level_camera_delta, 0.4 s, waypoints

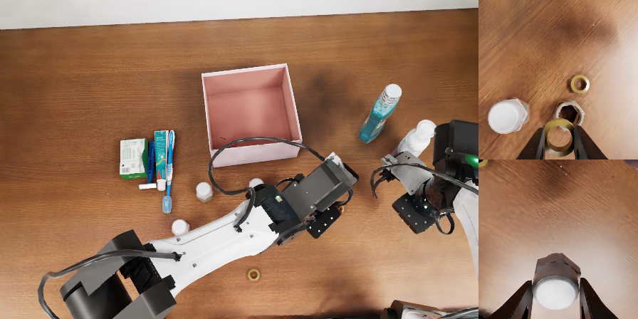R 308 791 211, 1 100 3, 82 -3 57, 31. L 139 797 234, 41 84 35, 67 -2 -75, 19. Camera 894, -2 93 37, 100 2 0

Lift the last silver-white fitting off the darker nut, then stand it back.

R502499501500499499489 L517529496500506503489
